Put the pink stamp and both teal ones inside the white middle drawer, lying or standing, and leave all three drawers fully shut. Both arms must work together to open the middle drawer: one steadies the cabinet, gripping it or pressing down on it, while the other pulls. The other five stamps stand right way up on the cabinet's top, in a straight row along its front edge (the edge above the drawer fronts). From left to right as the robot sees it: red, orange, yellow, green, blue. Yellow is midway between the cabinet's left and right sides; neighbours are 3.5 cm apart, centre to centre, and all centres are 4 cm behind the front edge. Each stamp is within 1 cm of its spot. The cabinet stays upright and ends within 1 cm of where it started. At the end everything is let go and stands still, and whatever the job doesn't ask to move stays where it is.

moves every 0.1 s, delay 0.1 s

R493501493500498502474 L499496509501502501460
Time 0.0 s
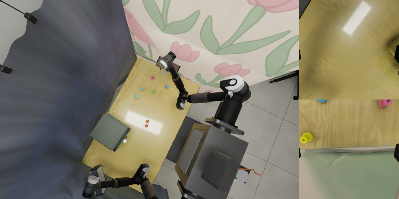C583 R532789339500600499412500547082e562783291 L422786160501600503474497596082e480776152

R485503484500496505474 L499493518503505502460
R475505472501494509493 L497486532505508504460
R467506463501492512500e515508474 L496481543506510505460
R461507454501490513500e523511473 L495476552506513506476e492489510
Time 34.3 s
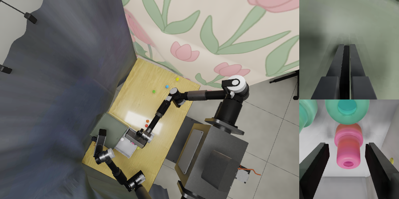C583 R468810204476591466583501444031e543764295 L415782225476590535529472591000e467772142

R505469501500499502500
R508462499501499504500e488484512
R513474490504491518500e497494519
R516487484507484533500
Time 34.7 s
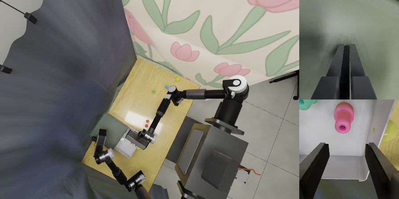C583 R470796203465588467585515449031e542762298 L415782225476590535529472591000e467772142

R523498480510483535519
R526502479513484535519
R523508481515486535500
R520513483516488534500
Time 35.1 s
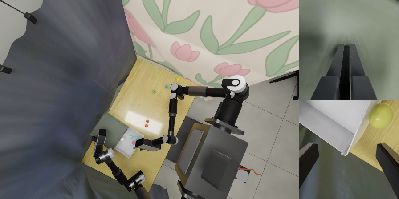C583 R478794195433567469574562473050e546766303 L415782225476590535529472591000e467772142

R515521487519490535500
R511530490520492535500
R504530495520494531500
R499527500520497529500
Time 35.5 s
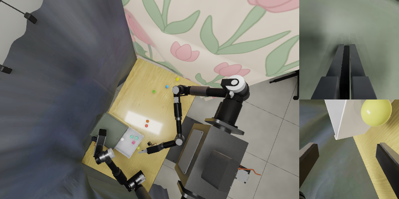C583 R483805190408528473527596509050e550771300 L415782225476590535529472591000e467772142

R489520507511499517500e506507494
R482516511503499503500e504503507
R480507514
R484502512
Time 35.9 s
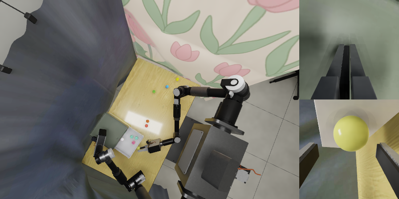C583 R477810193405517474512597520050e551772299 L415782225476590535529472591000e467772142

R479500515
R473500518
R469499522
R467499522e496492515
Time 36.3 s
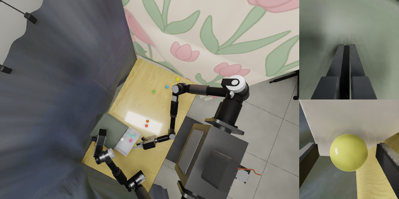C583 R467810200405517473512597519050e548768304 L415782225476590535529472591000e467772142

R466499523e497493514
R468500523
R474500518
R480499514
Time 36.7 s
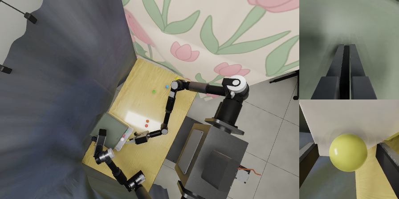C583 R453810209405517474512597519050e546765309 L415782225476590535529472591000e467772142

R491500507
R498500503
hold
hold
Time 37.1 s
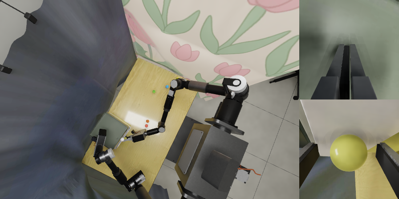C583 R451810211405517474512597519050e545764310 L415782225476590535529472591000e467772142

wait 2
R496500502
R492500505
R494500505
R496500504
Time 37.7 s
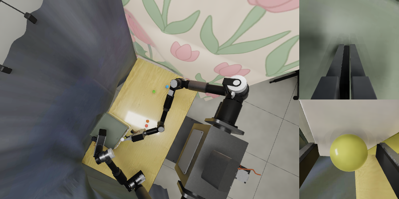C583 R449810212405517474512597519050e545763310 L415782225476590535529472591000e467772142

R496500502
R495500502
R498500501
hold
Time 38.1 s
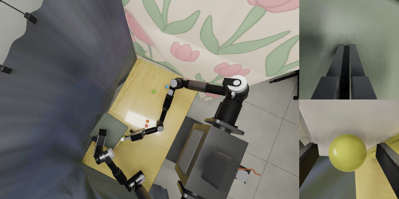C583 R448810212405517473512597519050e545763311 L415782225476590535529472591000e467772142

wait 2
R509499497 L500491500
R518498493 L500481500
R531499495502501499500 L501470496
R542499499504501497500 L502464492
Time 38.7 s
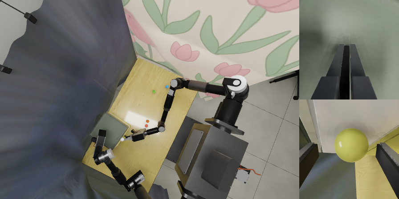C583 R454809212404517475511597521050e546764311 L415777223478592533529473592000e464768143

R542503504518504489500 L498472473489499497500
R538505508531508482500 L495481454479499493500
R537502507532507480500 L492485454479499494500
R535501509532506479500 L491489457480499494500
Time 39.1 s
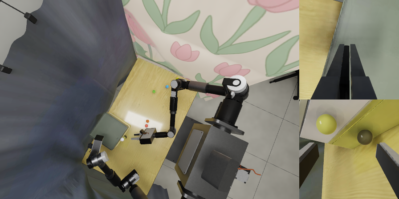C583 R472812217411545499538575554050e545763307 L415768207485598510526494596000e457759146

R531501517525503474500 L494492469486499495540
R528502524518502468500e494494490 L495494480491499497540
R525504525516505469500e498499483 L497497490496500499540
R527509520515508471500 L499498499500500501540
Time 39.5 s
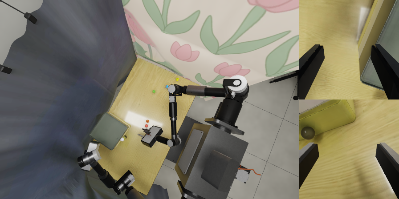C583 R485814228441577525566529569050e540760296 L413766196491599494525508596058e452752146

R525511509513513481500 L500499501500500500524
R522511500511517491500 L500500500500500500505
R519510495508513495500 L500500500
R513508495506508498500
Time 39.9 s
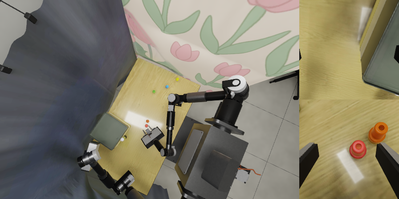C583 R495818231465580548583503556050e540761283 L413766197491599494525508596081e452752146

R507505497503504499500
R502501498
hold
hold
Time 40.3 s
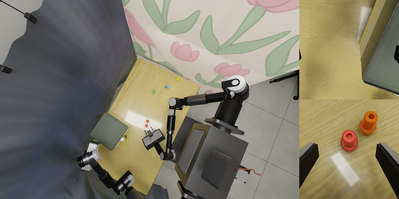C583 R496820230467579552585500553050e541762278 L413766197491599494525508596081e452752146

hold
R498507503
R496513507
R495517511
R494520513
R494518512
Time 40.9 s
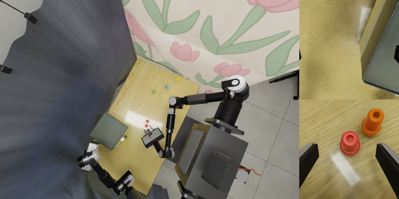C583 R495825233467579551585501553050e542763280 L413766197491599494525508596081e452752146

R496514510
R498507505501500500460
R500501501501500500460
R500500499500500500477e504505499
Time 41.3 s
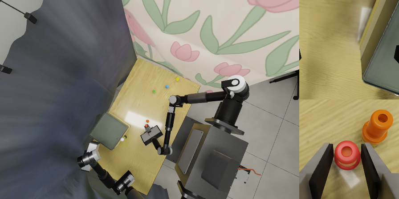C583 R493830237467579552585500553017e543764282 L413766197491599494525508596081e452752146

R500500500499500500483e504505500
R501501500499500500484
R500500500500500500484
hold
